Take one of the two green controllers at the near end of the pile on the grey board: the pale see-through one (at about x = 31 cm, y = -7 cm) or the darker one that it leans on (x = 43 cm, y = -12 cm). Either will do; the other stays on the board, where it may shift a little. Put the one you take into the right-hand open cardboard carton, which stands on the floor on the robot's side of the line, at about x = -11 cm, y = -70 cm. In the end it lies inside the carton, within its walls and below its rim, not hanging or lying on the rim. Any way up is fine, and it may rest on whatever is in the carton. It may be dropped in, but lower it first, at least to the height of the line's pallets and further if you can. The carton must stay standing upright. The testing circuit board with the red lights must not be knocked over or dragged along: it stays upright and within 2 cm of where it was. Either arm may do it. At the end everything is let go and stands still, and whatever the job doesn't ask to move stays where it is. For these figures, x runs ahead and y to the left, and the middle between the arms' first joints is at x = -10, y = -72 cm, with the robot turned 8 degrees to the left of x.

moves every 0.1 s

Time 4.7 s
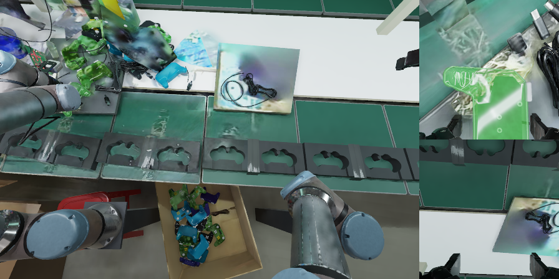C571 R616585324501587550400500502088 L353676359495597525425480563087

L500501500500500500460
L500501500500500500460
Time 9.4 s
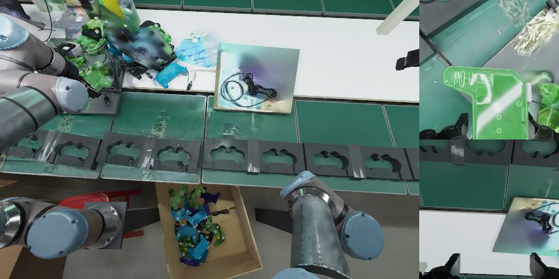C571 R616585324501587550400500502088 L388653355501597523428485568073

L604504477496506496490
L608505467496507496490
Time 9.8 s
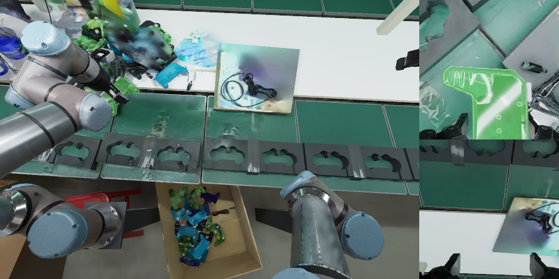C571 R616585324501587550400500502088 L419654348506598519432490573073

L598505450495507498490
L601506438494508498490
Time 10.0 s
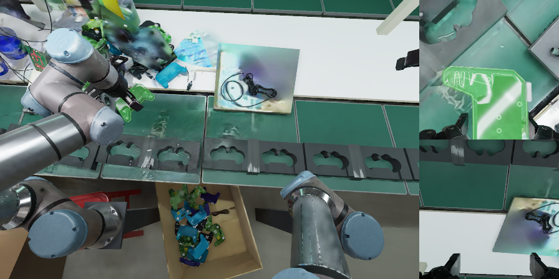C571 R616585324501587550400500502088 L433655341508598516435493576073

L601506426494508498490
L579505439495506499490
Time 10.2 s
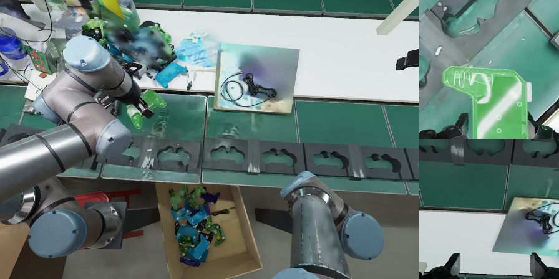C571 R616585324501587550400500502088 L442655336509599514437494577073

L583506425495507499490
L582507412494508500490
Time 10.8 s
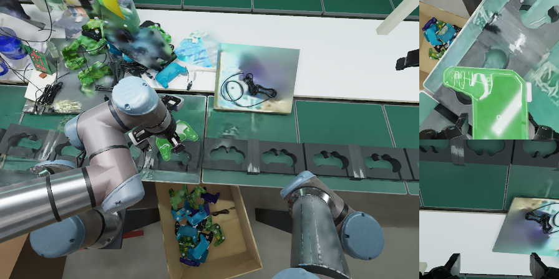C571 R616585324501587550400500502088 L472658303510599506445500583073

L549509387495509503490
L542510378495509504490
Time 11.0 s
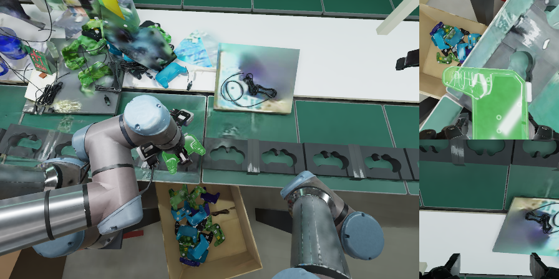C571 R616585324501587550400500502088 L479659291509600504448501585073

L532511376496509504490
L521511378497509504490
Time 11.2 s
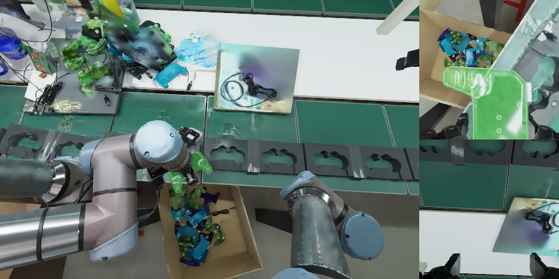C571 R616585324501587550400500502088 L483660276507600502451502587073

L510510384498509504490
L501510392498508504490
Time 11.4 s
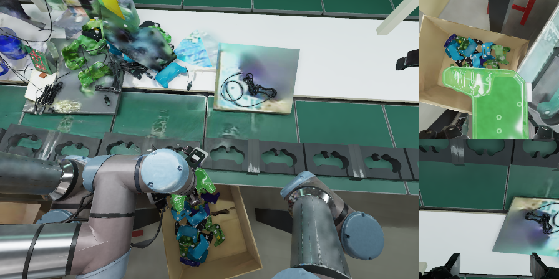C571 R616585324501587550400500502088 L485661262506600501454502589073

L494509402499508505490
L489509412499507504490
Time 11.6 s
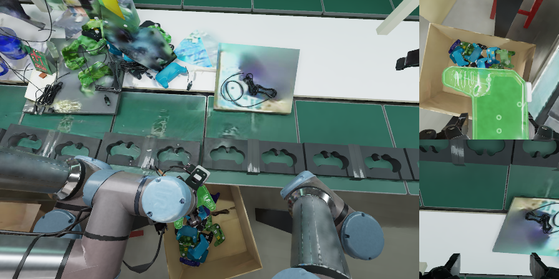C571 R616585324501587550400500502088 L485662250504600500457502590073

L486508423500506504490
L485507435500506503490
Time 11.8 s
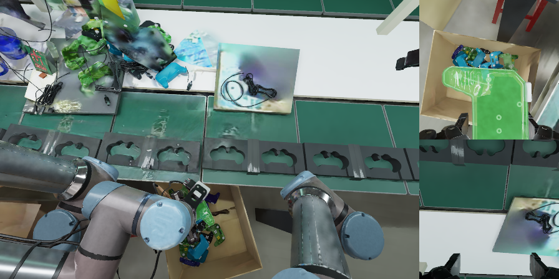C571 R616585324501587550400500502088 L484663242503600500459501591073

L485506447500505503490
L486505459500504502490
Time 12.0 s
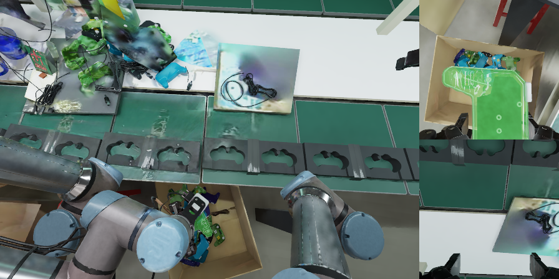C571 R616585324501587550400500502088 L482664233501600500462501592073

L489504471500503502490
L492503481
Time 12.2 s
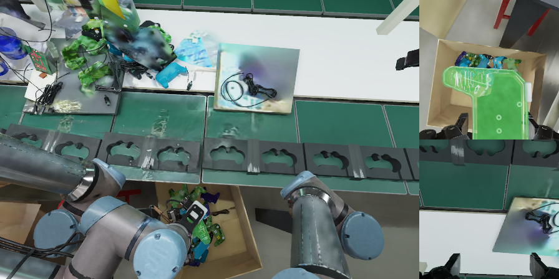C571 R616585324501587550400500502088 L481664229501600500463500593073

L495502489
L497501494
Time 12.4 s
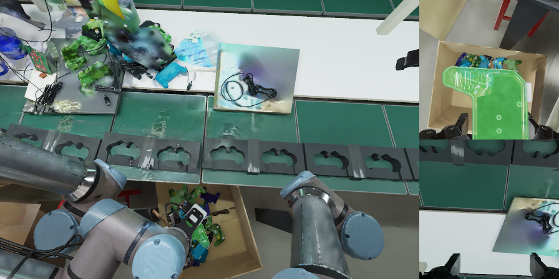C571 R616585324501587550400500502088 L480665228500600500463500593073

L498501497
L498500498
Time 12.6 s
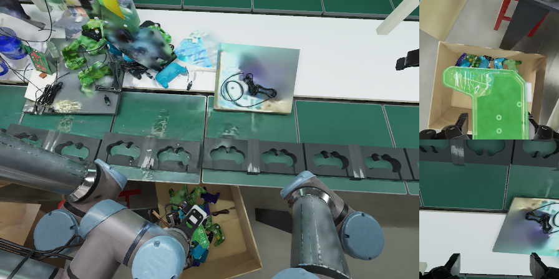C571 R616585324501587550400500502088 L480665227500600500463500593073

hold
hold
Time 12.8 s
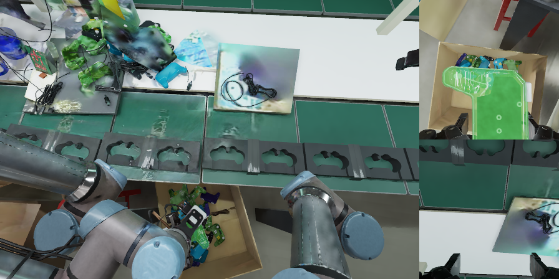C571 R616585324501587550400500502088 L480665227500600500464500593073

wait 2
L501501500
L505502497
L512504494
L521508489
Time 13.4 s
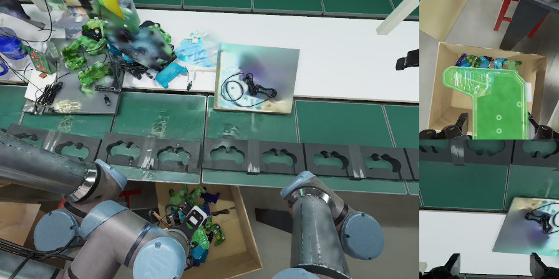C571 R616585324501587550400500502088 L480665227500600500464500593073

L531511484
L540516479
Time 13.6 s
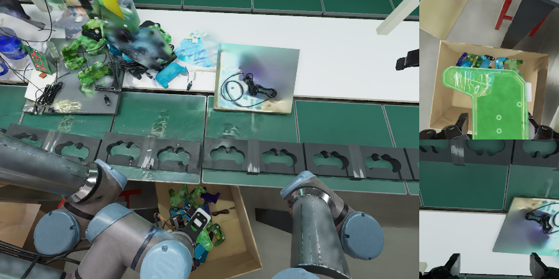C571 R616585324501587550400500502088 L483666225500600500464500593073

L549522474
L556530470
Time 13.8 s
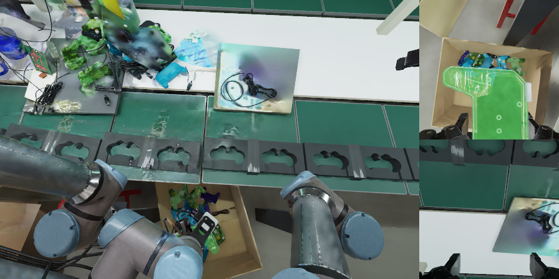C571 R616585324501587550400500502088 L489669222500600500464500593073

L563539466
L568550464
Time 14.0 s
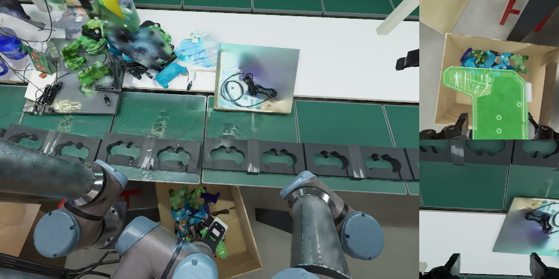C571 R616585324501587550400500502088 L494672219500600500464500593073

L571562462
L572574461
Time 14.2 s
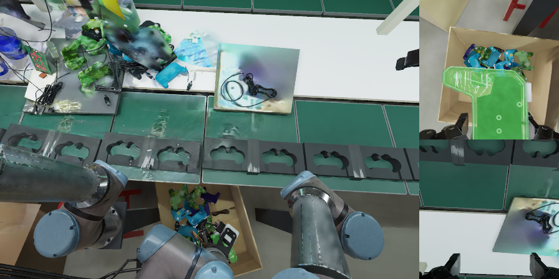C571 R616585324501587550400500502088 L502678215500600500464500593073

L571588461
L568601463
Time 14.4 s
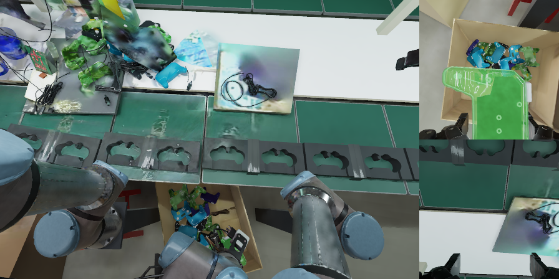C571 R616585324501587550400500502088 L513689209500600500464500593073

L551582472
L547592475
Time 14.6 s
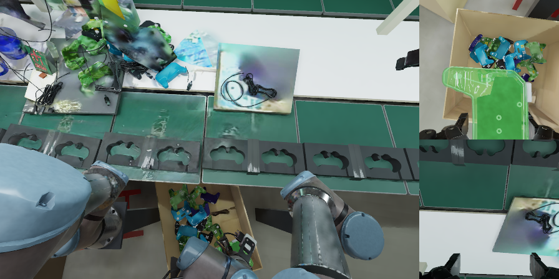C571 R616585324501587550400500502088 L520700205500600500464500593073

L542602478
L539620479
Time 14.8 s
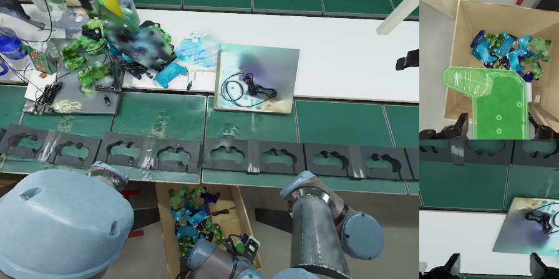C571 R616585324501587550400500502088 L523708203500600500464500593073

L529599484
L523610487
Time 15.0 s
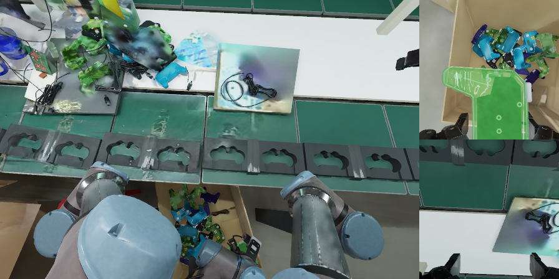C571 R616585324501587550400500502088 L529725200500600500464500593073

L515620491
L507635495
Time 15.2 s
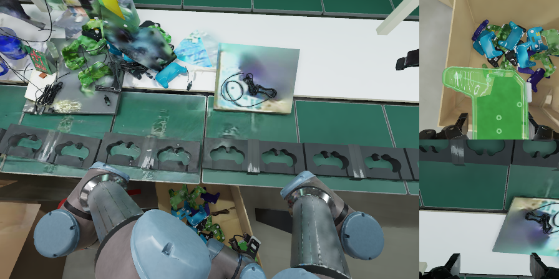C571 R616585324501587550400500502088 L531738199500600500464500593073

L503610498
L494617503
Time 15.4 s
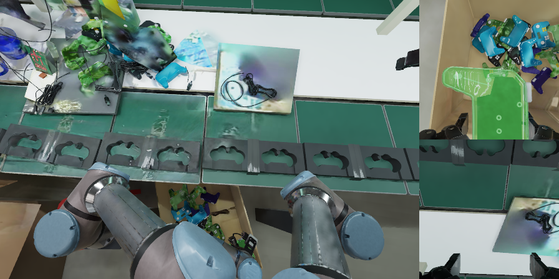C571 R616585324501587550400500502088 L532753198500600500464500593073

L485621508
L476631513
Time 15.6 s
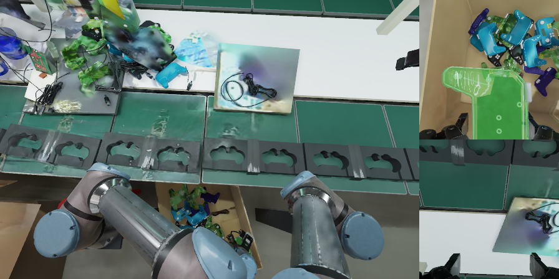C571 R616585324501587550400500502088 L530766199500600500464500593073

L478605511
L470607516
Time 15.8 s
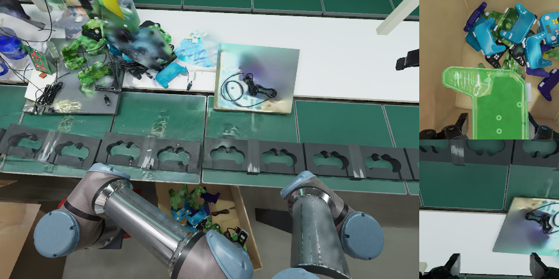C571 R616585324501587550400500502088 L528781200500600500464500593073

L463606519
L455609524
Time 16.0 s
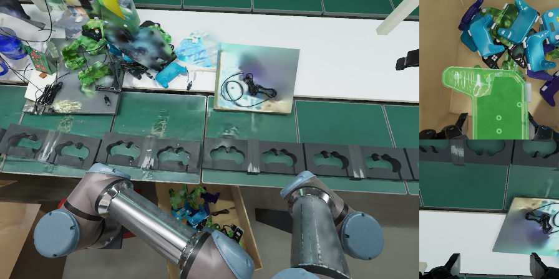C571 R616585324501587550400500502088 L525790202500600500464500593073

L448609528
L444603530
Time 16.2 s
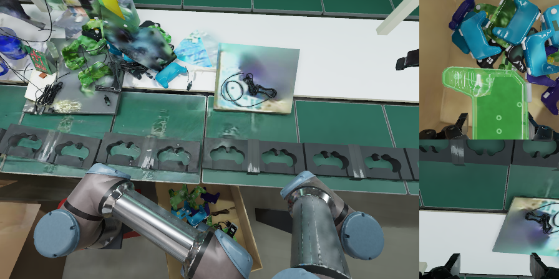C571 R616585324501587550400500502088 L518806205500600500464500593073

L444593530
L447580529
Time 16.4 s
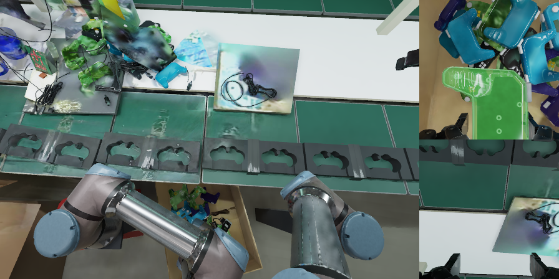C571 R616585324501587550400500502088 L511818209500600500464500593073

L452566526
L460552522
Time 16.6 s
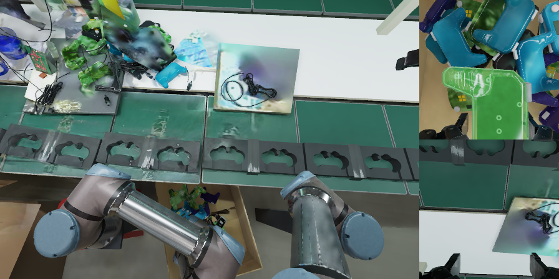C571 R616585324501587550400500502088 L506826212500600500464500593073

L470537516
L481524511
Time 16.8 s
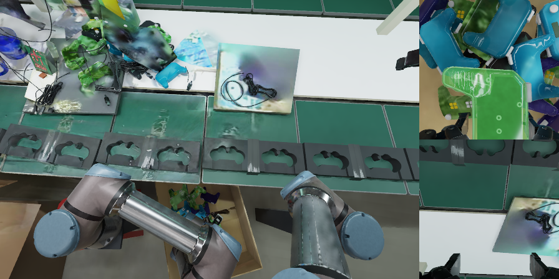C571 R616585324501587550400500502088 L502831214500600500464500593073

L489514506
L494508503
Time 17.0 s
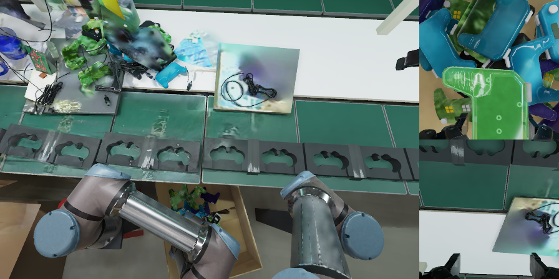C571 R616585324501587550400500502088 L500833215500600500464500593073

L497504502
L498502501
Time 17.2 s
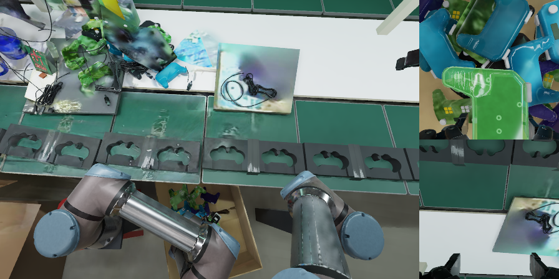C571 R616585324501587550400500502088 L500833215500600500464500593073

hold
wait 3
L502506502
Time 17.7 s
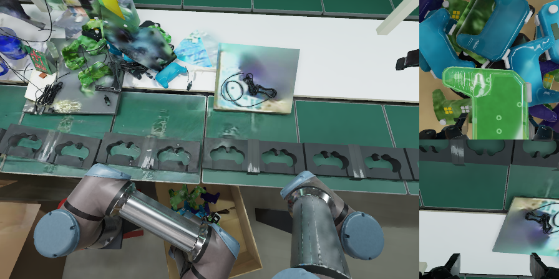C571 R616585324501587550400500502088 L500833215500600500464500593073

L505511502
L509516503
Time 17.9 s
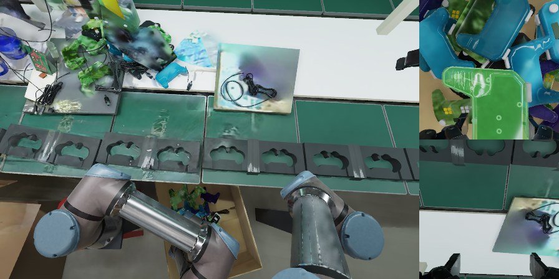C571 R616585324501587550400500502088 L500834215500600500464500593073

L511519504
L513521504
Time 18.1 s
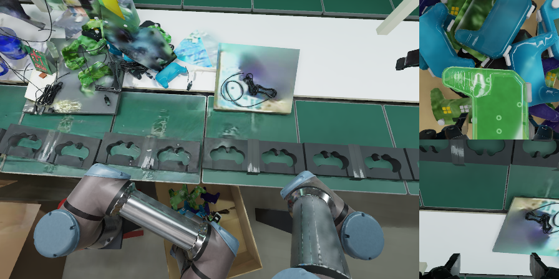C571 R616585324501587550400500502088 L501837216500600500464500593073

L513521504
L513521504
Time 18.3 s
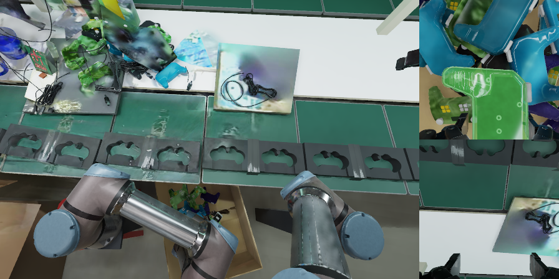C571 R616585324501587550400500502088 L502838216500600500464500593073

L510517503
L510517503
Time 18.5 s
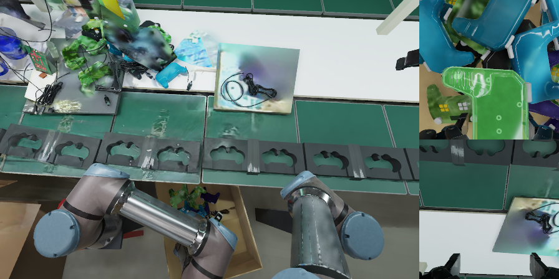C571 R616585324501587550400500502088 L504841216500600500464500593073

L511517503
L512519504
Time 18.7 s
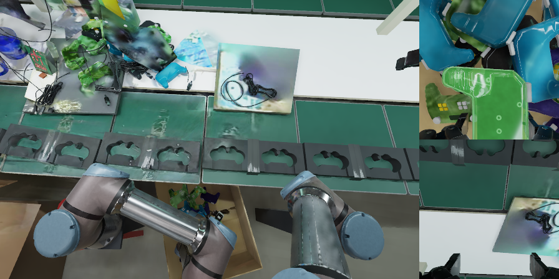C571 R616585324501587550400500502088 L505843217500600500464500593073

L513520504
L513521504
